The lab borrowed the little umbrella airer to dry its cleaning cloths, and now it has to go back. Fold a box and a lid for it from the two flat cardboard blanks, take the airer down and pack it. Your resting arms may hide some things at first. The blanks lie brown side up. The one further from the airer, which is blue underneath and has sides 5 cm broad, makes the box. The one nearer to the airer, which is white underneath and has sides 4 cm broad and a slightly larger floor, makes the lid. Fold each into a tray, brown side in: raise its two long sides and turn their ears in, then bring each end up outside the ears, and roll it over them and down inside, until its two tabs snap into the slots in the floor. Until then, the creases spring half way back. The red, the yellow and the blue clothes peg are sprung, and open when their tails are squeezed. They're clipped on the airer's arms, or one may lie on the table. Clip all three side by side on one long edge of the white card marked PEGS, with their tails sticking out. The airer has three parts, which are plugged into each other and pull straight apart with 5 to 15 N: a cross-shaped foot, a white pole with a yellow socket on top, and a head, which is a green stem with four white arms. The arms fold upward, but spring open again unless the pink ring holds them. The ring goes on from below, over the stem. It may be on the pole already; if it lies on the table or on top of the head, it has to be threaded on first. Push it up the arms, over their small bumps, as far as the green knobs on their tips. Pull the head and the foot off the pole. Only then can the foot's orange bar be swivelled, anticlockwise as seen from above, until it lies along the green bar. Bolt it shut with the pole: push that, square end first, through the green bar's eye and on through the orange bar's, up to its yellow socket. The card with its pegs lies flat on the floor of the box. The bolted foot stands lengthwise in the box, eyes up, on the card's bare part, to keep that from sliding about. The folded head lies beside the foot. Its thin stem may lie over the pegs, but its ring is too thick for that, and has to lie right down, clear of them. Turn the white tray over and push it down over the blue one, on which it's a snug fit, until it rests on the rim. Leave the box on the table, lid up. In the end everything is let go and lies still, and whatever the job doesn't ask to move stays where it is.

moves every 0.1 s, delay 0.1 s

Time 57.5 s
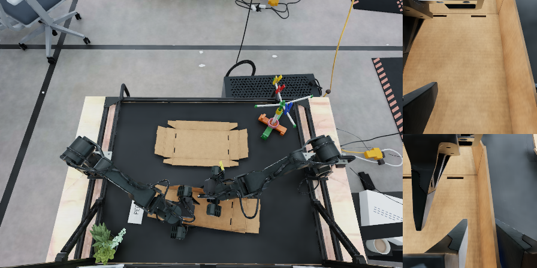C566 R498748295425565511514499599021 L495748272573568490487500401080

R500500498500499500492 L501500504
R500500497500499500492 L501500505
R500500497500500500495 L501501506
R499500497 L501501505
R500501498 L500501504
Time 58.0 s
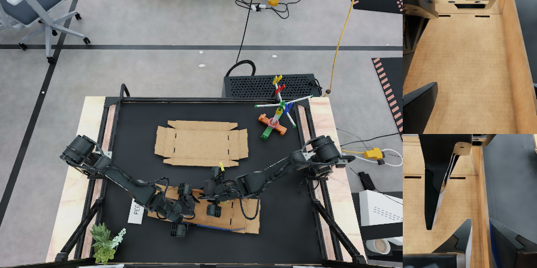C566 R497748295425565512514499599014 L495748273572568489486499401080

R500501498 L500500502
hold
hold
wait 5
L502500498498504500500
R500500501 L503499495496509500500
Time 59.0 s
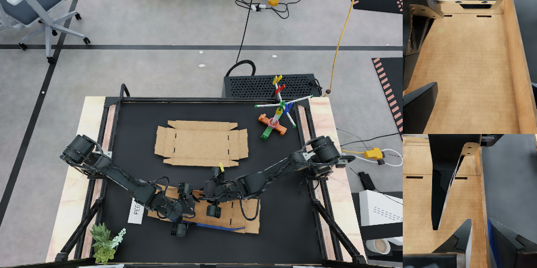C566 R497748294425565512514499599014 L495748274572568490487499401080

R500500502 L503499494495511501500
L502499493495512501500
L501499494495508501500
L501500497496503501500
L500502498
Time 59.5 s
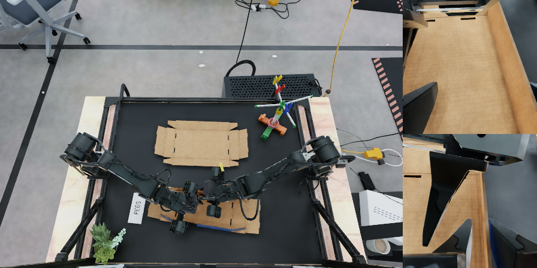C566 R497748294425565511514499599014 L496748272569568474472491404080

L500501498497500501500
L500501498497501501500
L499501498497501501500
L499501499497500501500
hold
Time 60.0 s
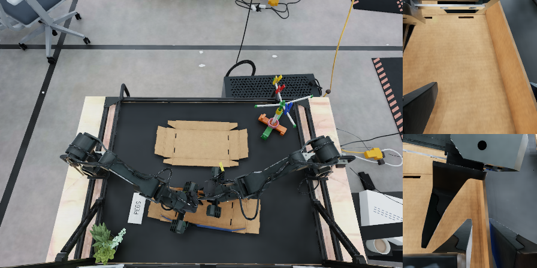C566 R497748295425565511514499599014 L497748272568568471472487405080

L500501499497500500500
L499502499497501501500
L499502499
L498503499
R505496500 L499503499
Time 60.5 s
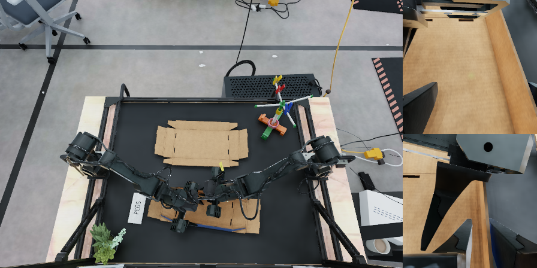C566 R497748295425565511514499599014 L497747272568566469472484405080

R509492501 L498503499
R512491501 L499502499
R513492502 L498503499
R512492502 L498503499
R512491501 L498503500
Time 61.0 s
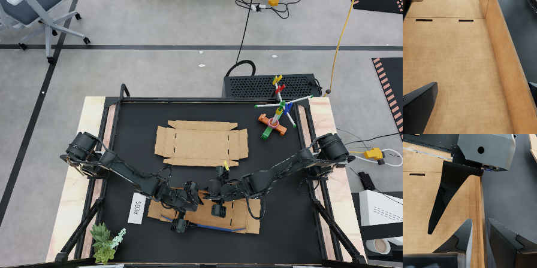C566 R502744294424565510513500599014 L497747272568566469472484405080

R512492500500502499500 L499502500
R512492501499503499500 L499502499
R512492501499503499500 L498503499
R512492500499502499500 L498503499
R510493500 L498503500
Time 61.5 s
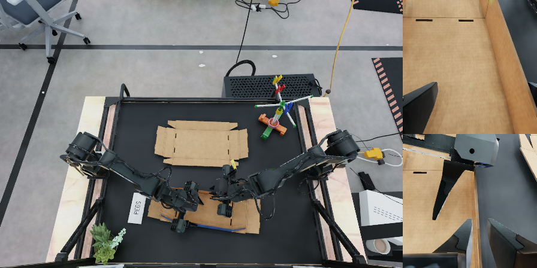C566 R508740294425566512516501599014 L497747272568566469472484405080

R510495501496508497500 L499502500
R511497501492515494500 L499502499
R512498502490518493500 L498503499
R512499501490517493500 L498503499
R512500502491517492495 L498503499
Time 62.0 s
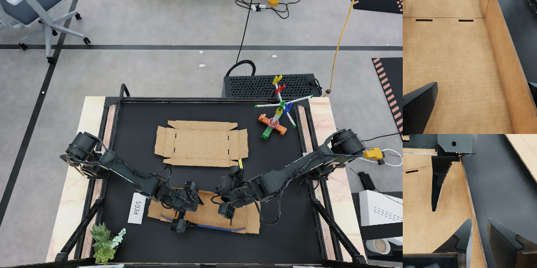C566 R514738294434573518535508593014 L497747272568566469472484405080

R512500501491517492495 L499502500
R512499501491517493500 L498503500
R512499501491517493500 L498503499
R512500501491517493500 L499502499
R513500501491517493500 L499502500
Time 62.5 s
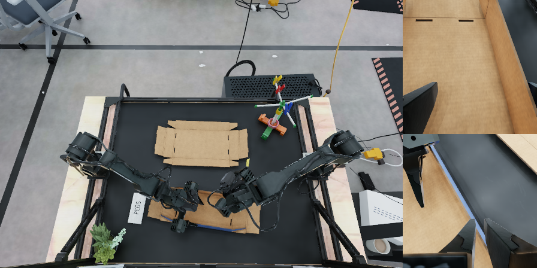C566 R520737294450583524563515576008 L497747272568566469472484405080

R513501500491516492500 L498503499
R513501500491516492500 L498503499
R513502501491517493492 L498503499
R512501501491517493492 L499502500
R513502501491517493500 L498503500
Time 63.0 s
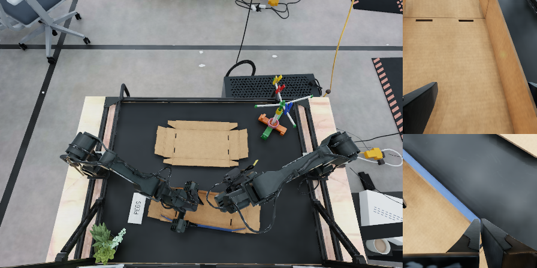C566 R526736294466591524582516555001 L497747272568566469472484405080

R514503502491517493500 L498503499
R515504502491517493500 L499502499
R515505502491517492500 L499502500
R514505501491517492500 L498503499
R514506501491517493500 L498503499
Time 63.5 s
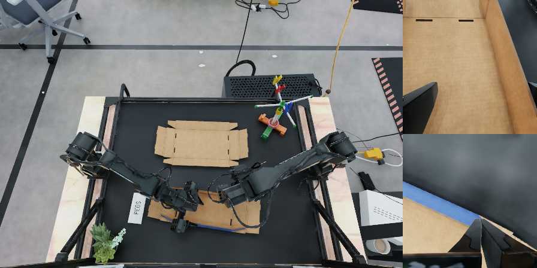C566 R533737294484597517596512526000 L497747272568566469472484405080

R515506501491517493500 L498503499
R515506502491517493500 L499502500
R513507501491516493500 L498503499
R511509501491516493500 L498503499
R506512499495509496500 L498503499
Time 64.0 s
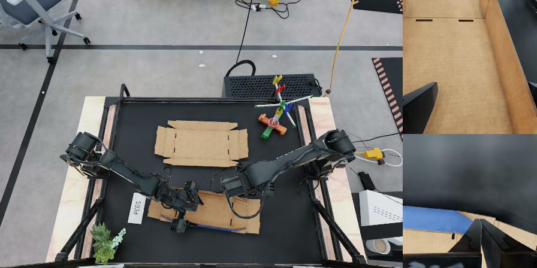C566 R540740294500600503600500492000 L497747272568566469472484405080

R503514497499503498500 L499502500
R501515496 L498503500
R501514498 L498503499
R499508493 L499502499
R498503489 L499502500
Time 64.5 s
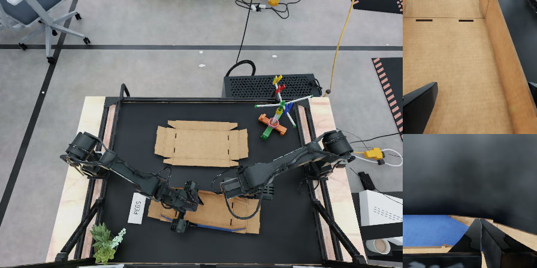C566 R542747292503600500599497487000 L497747272568566469472484405080

R496500486 L498503499
R496500487 L498503499
R497500489 L498503499
R494501491 L499502500
R490500492 L498503500
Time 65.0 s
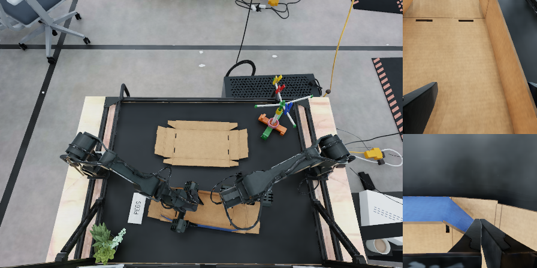C566 R540747286503600500599497487000 L497747272568566469472484405080

R487500493 L498503499
R487500492 L498503499
R490500494 L499502500
R497495495 L498503500
R503490495 L499503500
